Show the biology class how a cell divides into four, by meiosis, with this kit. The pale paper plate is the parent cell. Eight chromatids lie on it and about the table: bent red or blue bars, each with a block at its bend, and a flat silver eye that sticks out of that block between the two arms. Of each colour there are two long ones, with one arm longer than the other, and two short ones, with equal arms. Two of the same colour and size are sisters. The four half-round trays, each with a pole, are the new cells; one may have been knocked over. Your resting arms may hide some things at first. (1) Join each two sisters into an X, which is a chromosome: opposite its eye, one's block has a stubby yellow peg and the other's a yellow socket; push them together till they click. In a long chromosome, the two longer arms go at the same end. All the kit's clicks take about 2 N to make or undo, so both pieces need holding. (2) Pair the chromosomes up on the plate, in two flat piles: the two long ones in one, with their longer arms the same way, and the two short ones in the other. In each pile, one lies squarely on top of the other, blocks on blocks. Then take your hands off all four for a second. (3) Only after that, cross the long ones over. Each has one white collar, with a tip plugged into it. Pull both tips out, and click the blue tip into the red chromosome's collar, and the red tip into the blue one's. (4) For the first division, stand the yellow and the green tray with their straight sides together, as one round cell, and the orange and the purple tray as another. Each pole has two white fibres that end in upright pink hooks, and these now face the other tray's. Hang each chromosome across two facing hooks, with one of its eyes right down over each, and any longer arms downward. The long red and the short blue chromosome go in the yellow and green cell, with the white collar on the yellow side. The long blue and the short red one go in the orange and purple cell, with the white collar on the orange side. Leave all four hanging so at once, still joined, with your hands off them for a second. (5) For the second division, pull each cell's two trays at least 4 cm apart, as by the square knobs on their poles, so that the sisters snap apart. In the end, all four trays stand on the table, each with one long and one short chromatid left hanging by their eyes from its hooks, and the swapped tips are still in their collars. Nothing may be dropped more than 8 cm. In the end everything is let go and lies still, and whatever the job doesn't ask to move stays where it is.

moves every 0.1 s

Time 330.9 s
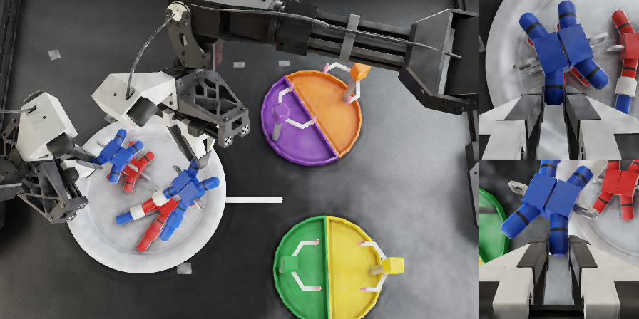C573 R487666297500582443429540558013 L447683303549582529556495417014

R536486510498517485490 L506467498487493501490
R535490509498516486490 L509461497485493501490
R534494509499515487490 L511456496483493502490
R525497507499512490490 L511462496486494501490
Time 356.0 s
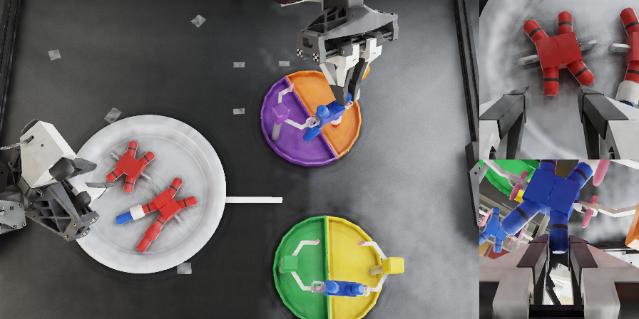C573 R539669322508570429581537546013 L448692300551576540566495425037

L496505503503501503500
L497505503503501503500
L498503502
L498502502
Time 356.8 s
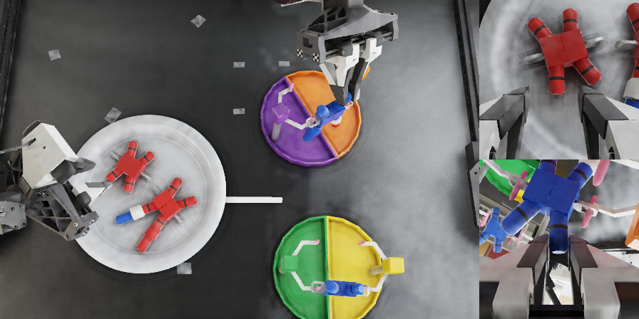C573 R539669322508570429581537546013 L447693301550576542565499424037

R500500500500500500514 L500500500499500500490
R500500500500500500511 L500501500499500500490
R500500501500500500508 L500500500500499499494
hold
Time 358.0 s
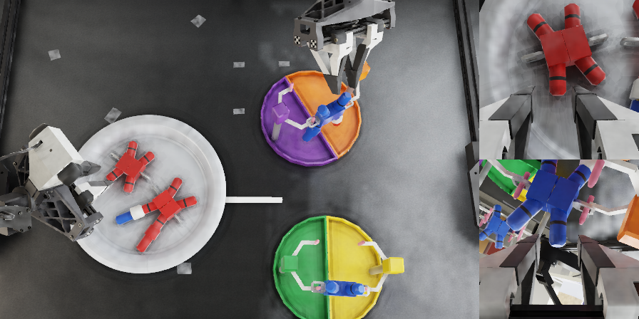C573 R538667327508570429579539547031 L447696301549576542565500424028

R484483523504491511508 L505501501
R479482515505488514500 L505504502
R475484501505486516500 L506505502
R471487491505486516500 L505506502
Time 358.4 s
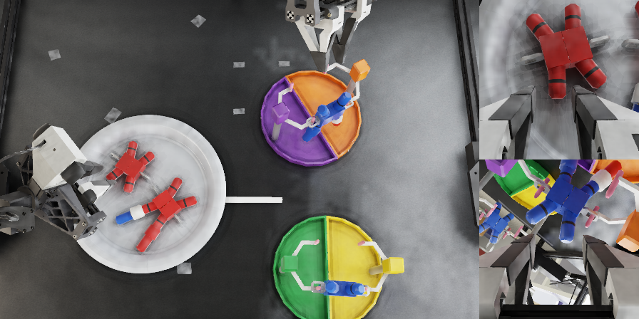C573 R532661332505574433565549558036 L448698302549576542566499425028

R469490484505485516500 L506507501
R467492482505485517500 L505508502
R468494482505486517500 L505506502
R468495483505486518500 L505505501
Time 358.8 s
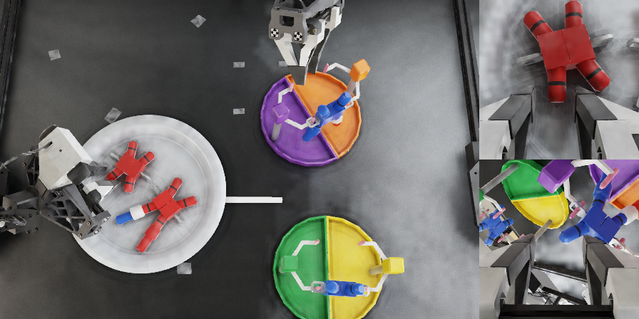C573 R522660326502577437543556570036 L449701302549576542566499425028

R467495483505486518500 L504502501
R467496483505486518500 L503500500
R467495483504486518500 L502500500500499500492
R467496483505486517500 L502500500500499500492
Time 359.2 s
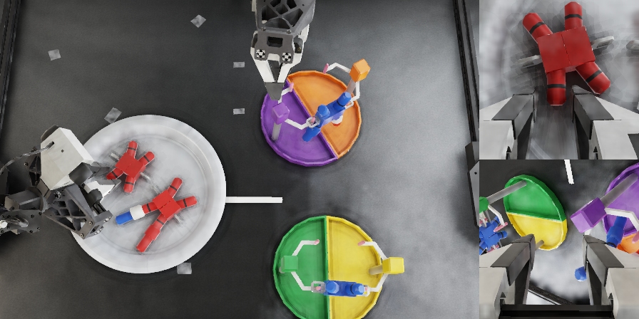C573 R512660321496580440519560578036 L449701303549576543566500425023

R467496482505486517500 L503500499499499499495
R467497482505486518500 L502500499
R467498481504486518500 L502500499
R467500482504486518500
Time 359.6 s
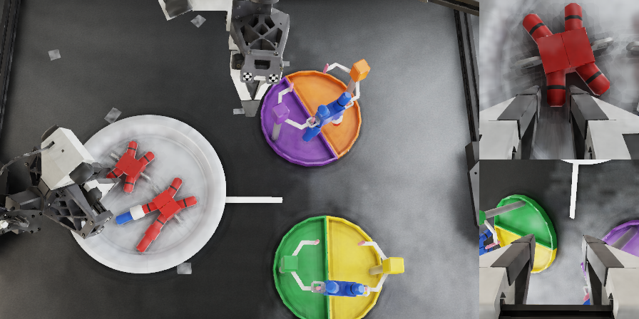C573 R502660315490581442493557582036 L449701303550576543566499425020

R467502482505486518500
R468504482505486518500
R469507483505486518500
R470510483504487518500
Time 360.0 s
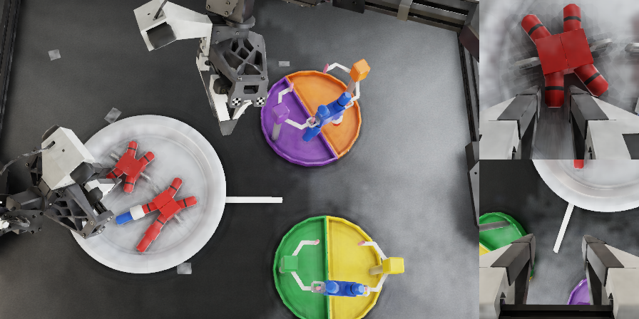C573 R493664310484581444467549581036 L450701303550576543566499425020

R472512485504487518500
R473514485504487518500
R476517485504487517500
R477519486504487517500
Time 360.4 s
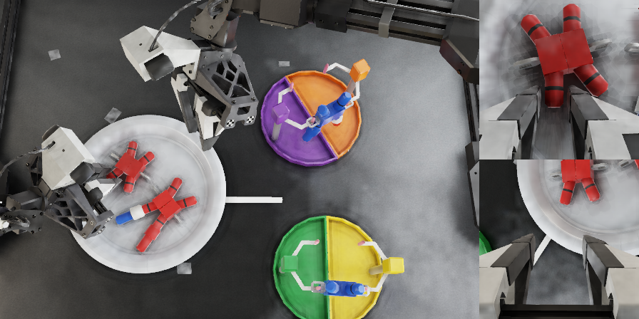C573 R485671306476579444444536575036 L450701303550576543566499425020

R481523486504487517500
R483525486504487516500
R485526487503487516500
R488525489503488515500
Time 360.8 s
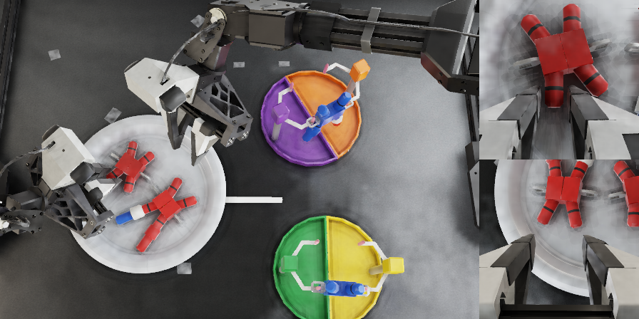C573 R480680303470576443426519565036 L450701303550576543566499425020

R491516490502492510500
R493514491502494508500
R493512491501494508500
R494512492501494507500
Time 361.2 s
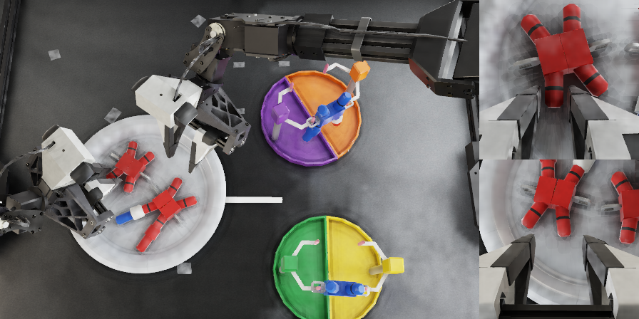C573 R477686302466574442419509558036 L450701303550576543566499425020

R495510493501495506500
R496505492501496504500
R497504493500497503500 L500500500500500501480
R497504492500497503500 L500500500500500500480
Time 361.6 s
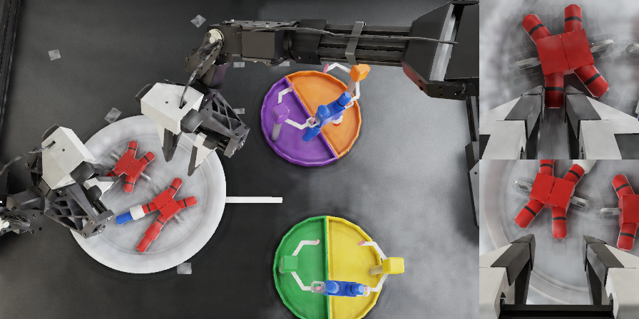C573 R477689302465573441416504554036 L450701303549576543567499425014

R496505492500497504500 L500500500500500500487
R496506492500496505500 L500500500500501500487
R497504493500497504500 L500500500500501500487
R498502493
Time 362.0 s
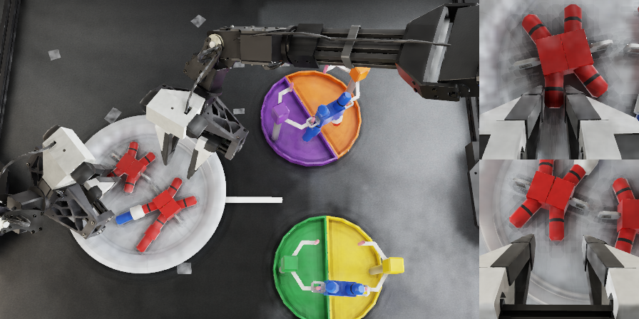C573 R476691301464572440414499551036 L450701303550576542566499425014

R498499494
R498498494
R498498494
R499498494
R499498495
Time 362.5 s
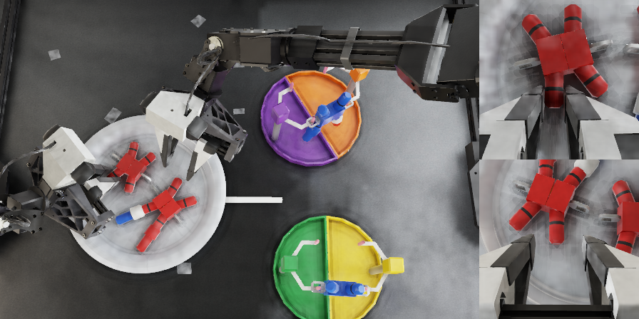C573 R476691300464572440414499551036 L450701302550576542566498425014

R499498497
R499498499
R499498500
hold
R500498500
R500498500
R500498500
hold
hold
R500498501
hold
hold
hold
R499498501
R499498501
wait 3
R499498501
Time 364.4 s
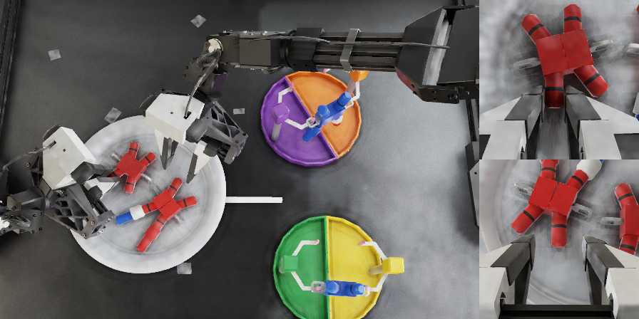C573 R476692300464572440414499551036 L450701302550576542566498425014

R499499500501500500490 L500491500
R500499500501500500490 L500482499
R498504498500500501494 L497471497500498500490
R497511495 L495465494500495499490
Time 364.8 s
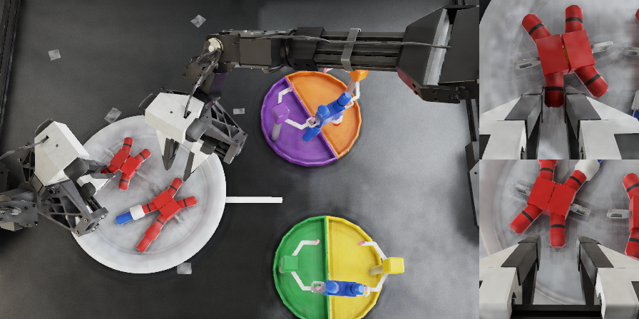C573 R475691300463571441414498551027 L448695303548576543566501425014

R499511495 L490464488496493500490
R501511495 L488464483492493501490
R502511497 L487467488488489502490
R503512498 L488470495486485502490
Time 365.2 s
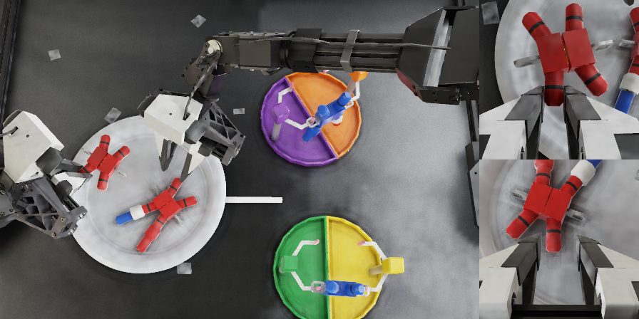C573 R474691299462571441414497551027 L442684299542581541573497431014

R503515496 L491476503485482503490
R501517495 L494479508486481504490
R501517495 L497482510486480505490
R500517494 L499484511487481505490
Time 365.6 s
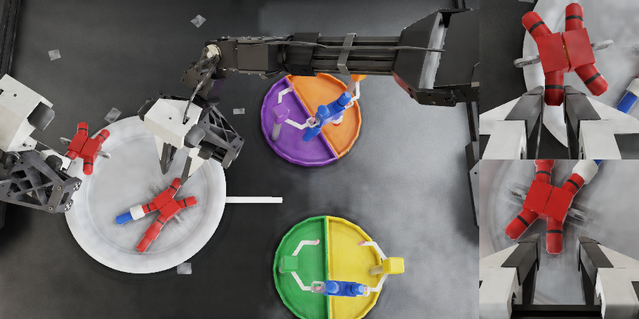C573 R474693299462571441414497551027 L438678302527590535587493451014

R500517495 L501485512487482504490
R500517495 L502486512486482503490
R499515496 L502486512485483502490
R500514496 L502487513485483502490
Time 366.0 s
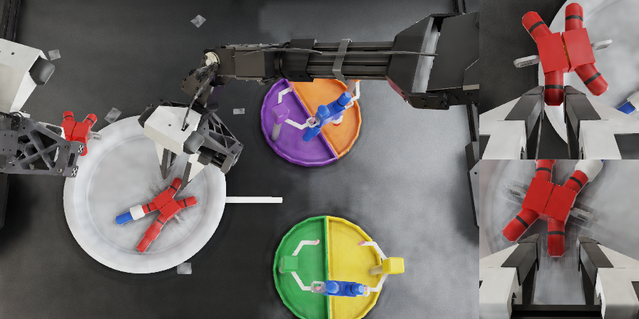C573 R474697298463571440414498551027 L435675307515596524596492472014

R500511497 L503487513485483501490
R500508497 L504488513485483500490
R501507498500500499492 L504488514484484498490
R501507499500500499492 L505488515484484497490
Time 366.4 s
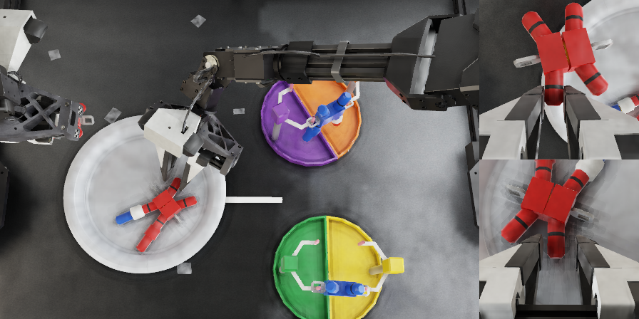C573 R474697297463571441414498551022 L434672310510599508599490493014

R501506499500500499495 L505488516484485495490
R501506498 L505488516484485494490
R501506498 L506489517484485493490
R501505499 L507488518484485491490
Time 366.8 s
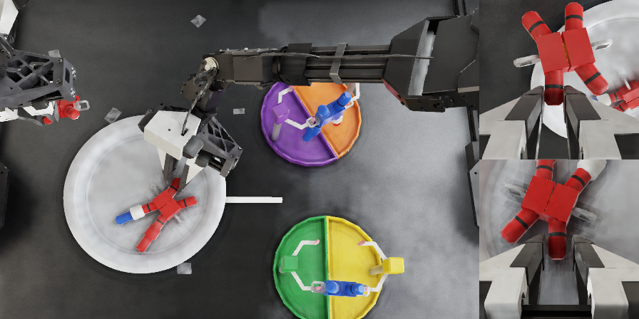C573 R474699297463571440414498551019 L433670315516598490598486514014

R501502499 L508489519484487490490
L508489520485487489490
L511494517483489489490
L514497514482492488490
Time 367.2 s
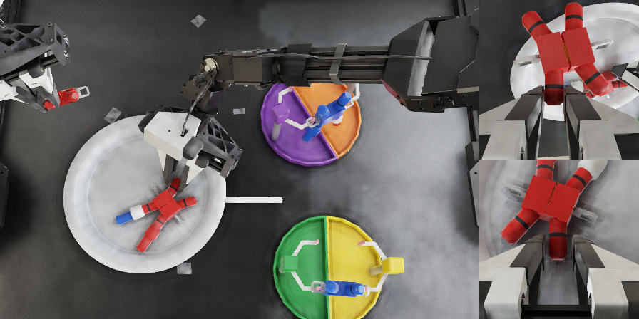C573 R474699297463571440414498551019 L434669319528592473593481531014

L517500509481494488490
L517502504482496488490
L513500502488497492490
L512500502490497492490
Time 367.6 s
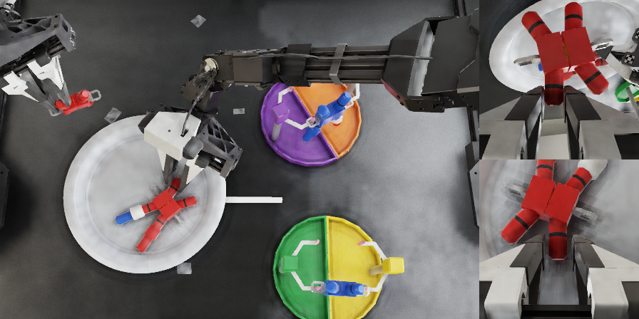C573 R474699297463572441414498551019 L437671319539582457589478539014

L511500500489498492490
L510502500488497491490
L507500500492498494490
L507500499492497494490
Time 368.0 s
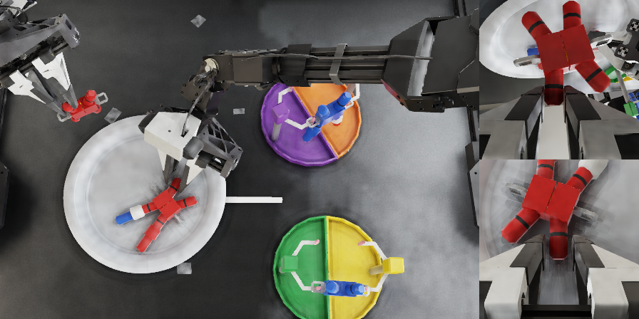C573 R474699297463572441414499551019 L440672318545573449587476544014

L508501498490497493490
L508503497488496492490
L506502498491497494490
R500500500500500500480 L505500500495498496490
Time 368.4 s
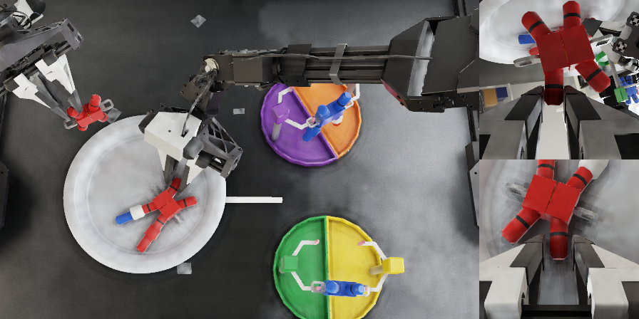C573 R474699297463572441414499551016 L441673317551564443584476549014

R500500501500500500480 L504498501498499498490
R500500500500500500487 L503497502
R500500501500500500487 L503498502
R500500500500500500487 L503498502
L502498502
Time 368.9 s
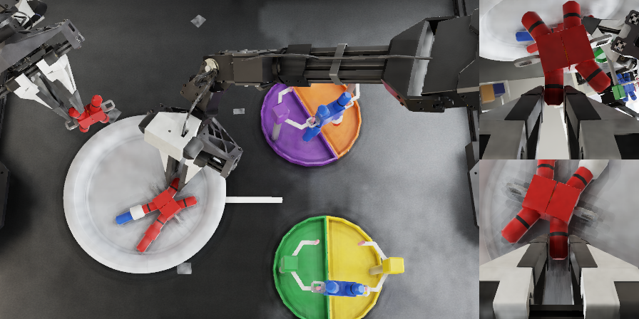C573 R474699297463572441414499551013 L442673316552563442584476550014

L502498503
L501499502
L501499502
L501499502
L501499502
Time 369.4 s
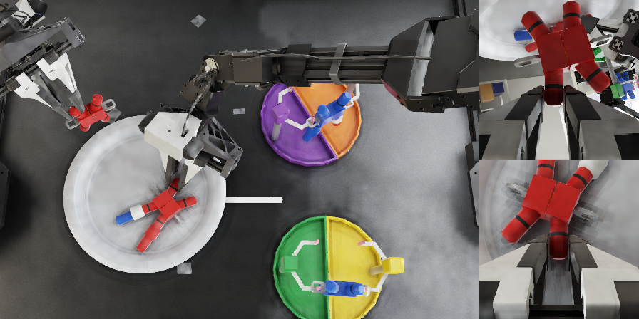C573 R474699297463572441414499551013 L442673317553563443583476550014

hold
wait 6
R500491500
R500480500
R502472499497504496490 L498498502
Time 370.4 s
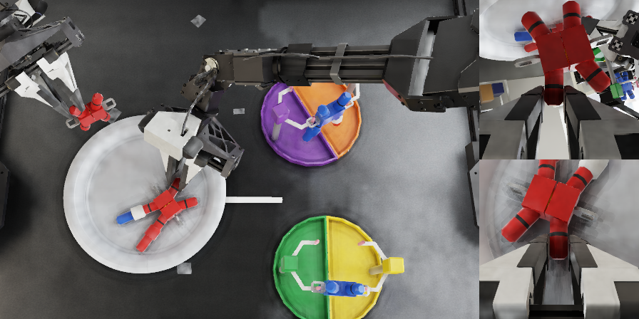C573 R475698296464572440415501552013 L442672317553563443583476550014

R502463500495509492490 L496495505
R503460500494513489490 L494491509
R503460499494514488490 L493489512
R505461500494514488490 L496486515
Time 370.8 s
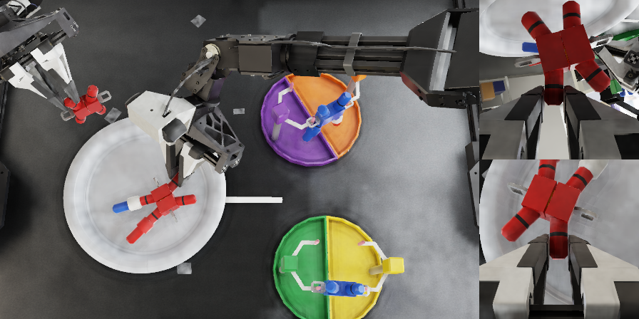C573 R476688296466573440427519565013 L440670320552562442583476549014

R506462498493514488490 L498483517
R507462498493514488490 L508483520
R508464499493514488490 L516484521
R509464498494514488490 L525489517
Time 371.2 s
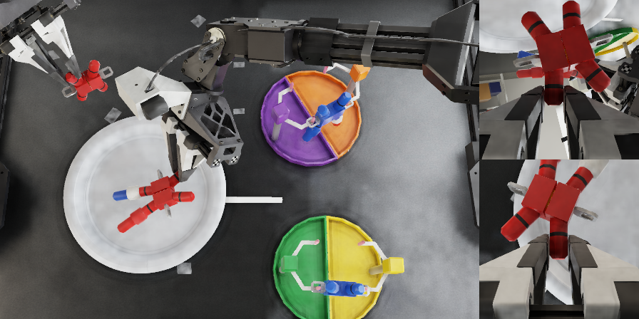C573 R478677296468573440445538575013 L443664327553563443583476550014

R511466498493514487490 L532491513
R513467497493514488490 L536494510
R515469497493514488490 L537497508
R519472496493514487490 L538498507
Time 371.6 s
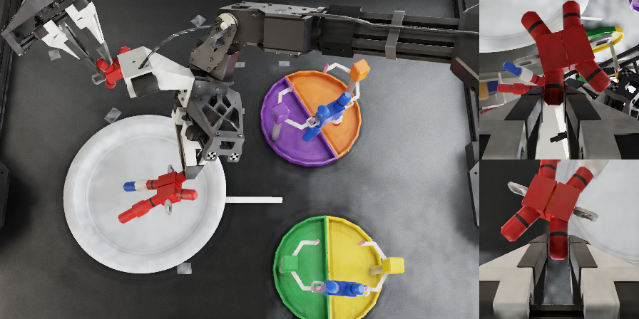C573 R483668294470573439468553579013 L455663331553563443583476550014

R521474497494514487490 L538499506
R524478497494514487490 L538499506
R525482497493515487490 L538499506
R527485497493515487490 L539499506
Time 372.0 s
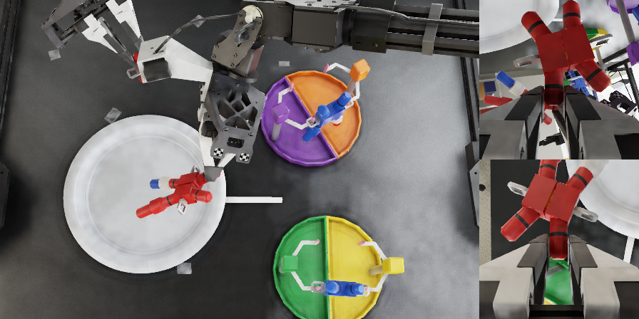C573 R491662292472573438494563577013 L468663333553563442583476550014

R527487498493515487490 L539498505
R528489498493515487490 L538498504
R528492498492515487490 L538498504
R528494497492515487490 L539497505
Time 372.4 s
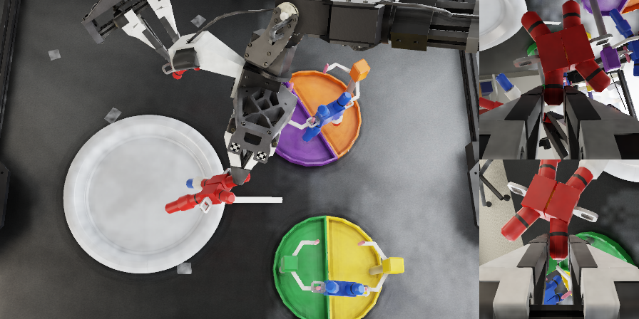C573 R501659290474573436520569570013 L480664335552563442583477550014

R528496497492516486490 L539497505
R528497497493516486490 L539496504
R529499497493515486490 L539495504
R528500497493515486490 L539495504
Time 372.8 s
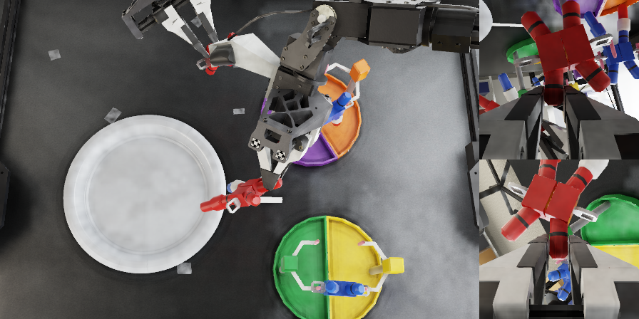C573 R512658288475572435546568557013 L493665337552563442583477550014

R528501497492515486490 L539495505
R528502496492516486490 L539494503
R528503497492516486490 L539493503
R528503497493515486490 L536493501
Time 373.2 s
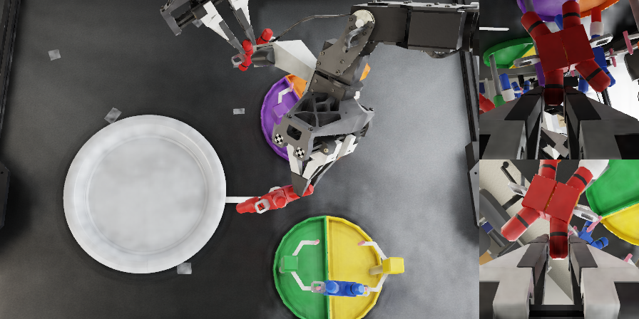C573 R522658286475570433567562540013 L506666339552563442583477551014

R528505497492515486490 L533493500
R528506497492515485490 L530492499
R528507497492516485490 L527491499
R527510496492516485490 L523491497
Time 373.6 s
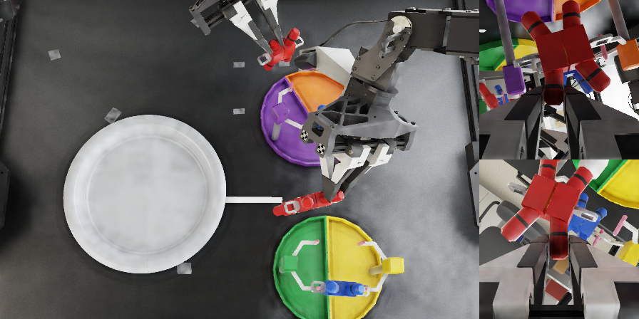C573 R532659284474569432583551520013 L515667340552563442583477551014

R525513496492515486490 L519492496
R517512498495510490490 L514491496
R511511496496508491490 L510491494
R509512493495508491490 L508491493
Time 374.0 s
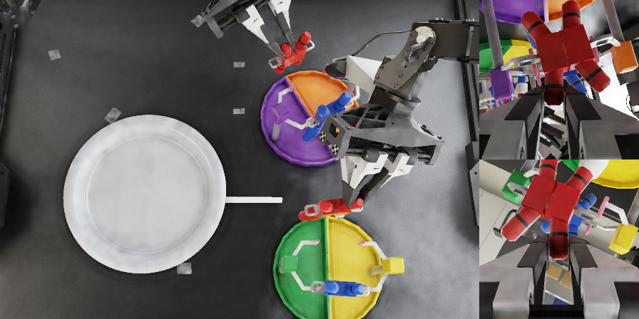C573 R538661282473567431591542506013 L518668339552563442583477550014

R508511492495508491490 L507490493
R507510492496506492490 L506490494
R504509492498503495490 L506492493
R503508491499501497490 L505492494
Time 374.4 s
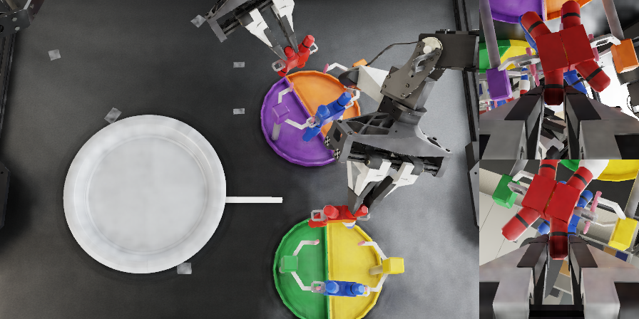C573 R539663280472567431593536497013 L520668338552563442583477550014

R501507491 L505492493
R501508491 L504493493
R501508492 L504492494
R501507494 L503492494
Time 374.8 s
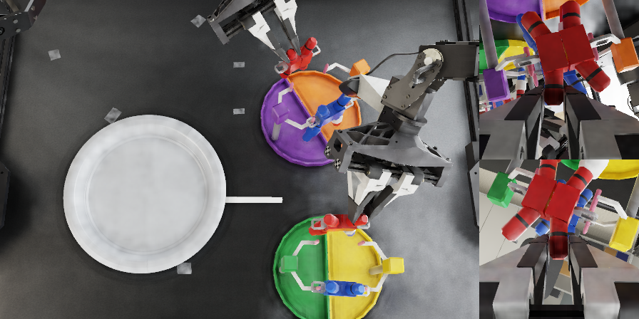C573 R539664277472567431593536497013 L520668337552563443583476550014

R501505497 L503492495
R501505498 L503492495
R501505499 L502492496
R501505499 L502491495
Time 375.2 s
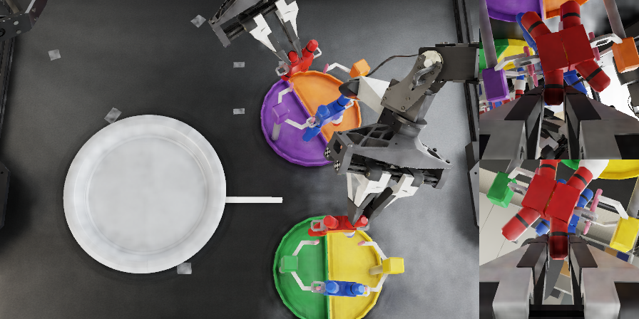C573 R539664277472567431593536497013 L521668336552563442583477550014

R501505499 L501492498
R501505499 L501491500
R501504500 L500492501
R501503499 L500493501
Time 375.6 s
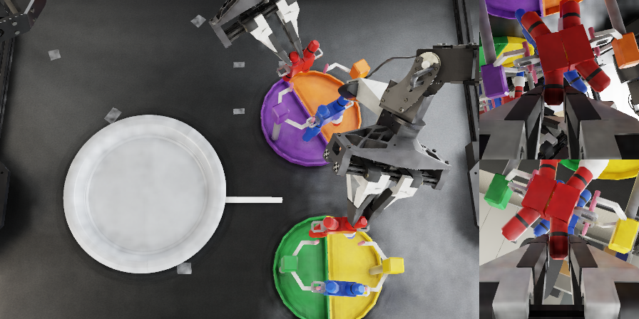C573 R539665277473567431594535497013 L521667335553563443583476550014

R501502500 L500495501
L499498501
hold
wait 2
R501499499499500502490 L502499498501502498490
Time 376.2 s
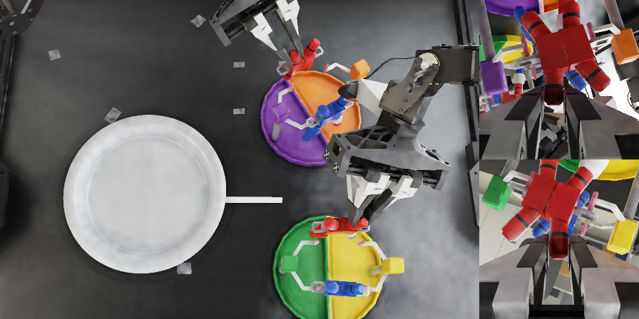C573 R540665277473567431594534497013 L521666335553563443583475550014

R501499498499500503490 L503496495501505496490
R499498495499500503490 L505497494501504497490
R499498493 L506498492
R499497492 L507500492
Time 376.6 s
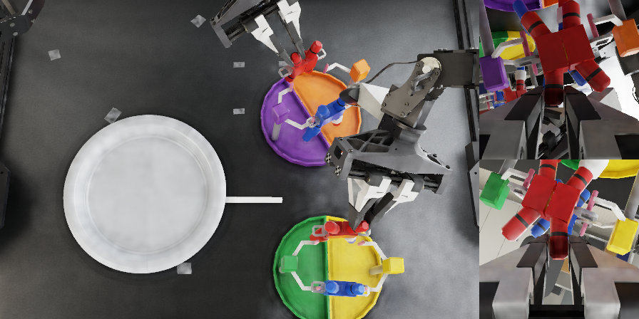C573 R540666275472566430593536497014 L522665334553562441584473547014

R499497491 L507501492
R499497494 L506501494
R499497494 L505501495
R499498493 L505501494
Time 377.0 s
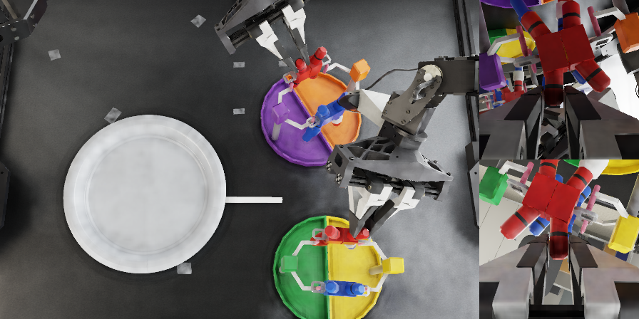C573 R540665273472566430593536497014 L523665331553562441584473546014

R499497494 L504501495
R499497496 L503501496
R500498498 L502501498
R500498498
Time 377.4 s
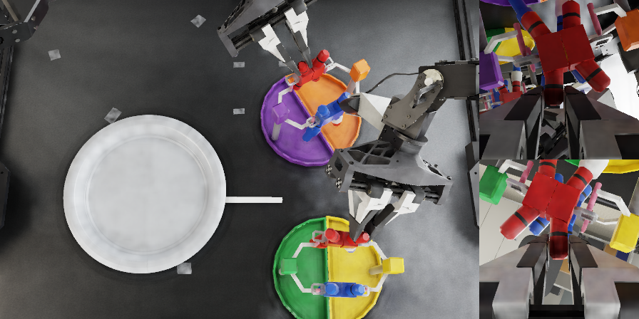C573 R540665272472566430593536497014 L524665330553562441584472546014

R500498498
R499498499
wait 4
R500499499500497501490 L501501500
R500500499500494501490 L502501499501502500490
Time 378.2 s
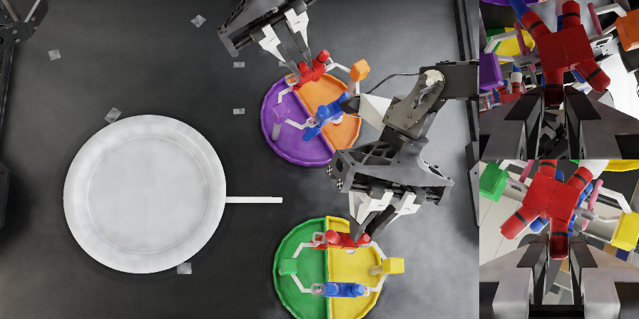C573 R540665271473565430593537498013 L524665330553562441584472546014

R499500499500491501490 L501503498
R498500500500490502490 L500506499
R497499501500493502490 L500509500
R497499502501497501490 L500510500
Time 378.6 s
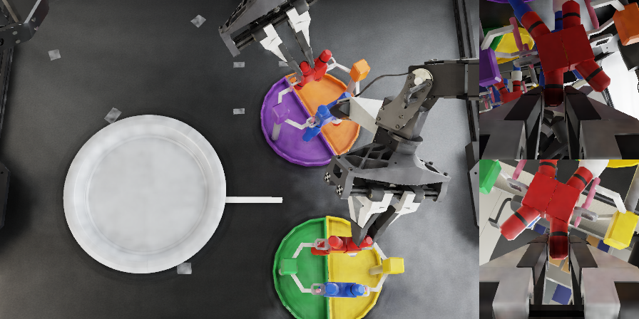C573 R541665270478565427592538506013 L524664330552562441584471545014

R497499502 L499512501
R497499502 L499513501
R496499502 L499516500
R496498502 L499518500
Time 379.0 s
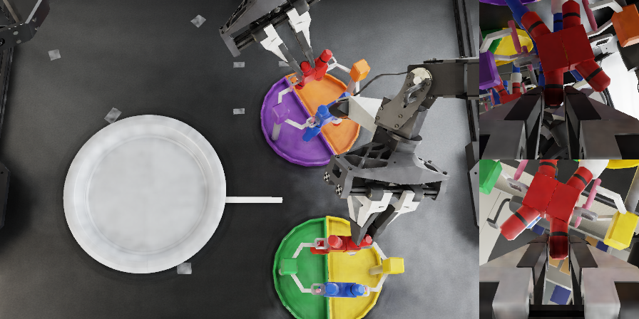C573 R540665271479565427592538507014 L525665330553562442584470545014

R497499501 L499518499
L498519500
L498517499
L498514499
